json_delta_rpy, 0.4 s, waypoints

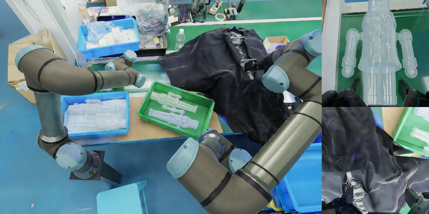R 375 -440 406, 45 3 -89, 0 100 3, 88. L 553 313 18, 0 47 -88, 100 0 0, 68. Camera -165 -13 1011, 48 0 -88, 3 -100 2

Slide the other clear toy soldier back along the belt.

{"left": {"position": {"x": -0.1, "y": 0.1, "z": -0.1}, "grip": 0.13}}
